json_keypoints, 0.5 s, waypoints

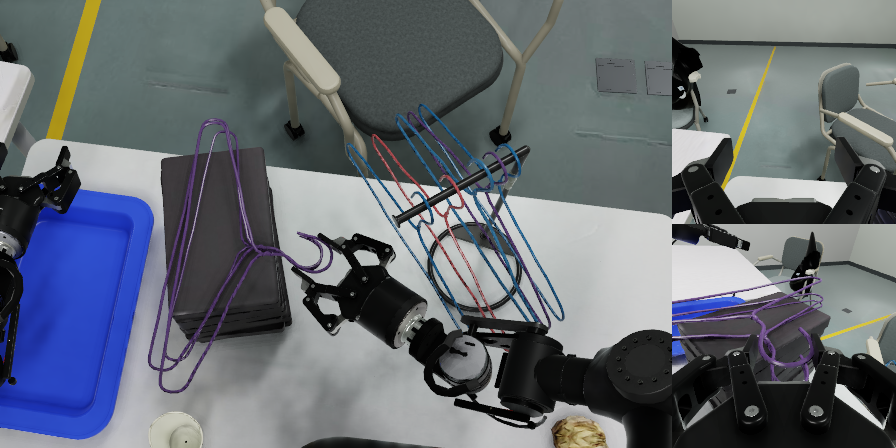R 390 106 260, 49 83 -25, 87 -48 10, 54. L 484 518 272, 95 9 -29, 9 -100 0, 87. Camera 78 22 1250, 34 6 -94, 16 -99 0
{"right": {"points": [331.8, 5.5, 290.5, 358.0, 123.5, 256.3, 422.9, 87.7, 263.6]}, "left": {"points": [369.6, 507.8, 306.8, 488.9, 464.9, 272.1, 479.0, 571.8, 271.9]}}

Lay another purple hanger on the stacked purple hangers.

{"right": {"points": [347.5, 23.1, 266.3, 383.0, 137.2, 235.3, 432.9, 107.8, 238.6]}, "left": {"points": [369.7, 507.6, 306.6, 489.1, 464.9, 271.9, 479.0, 571.9, 271.7]}}
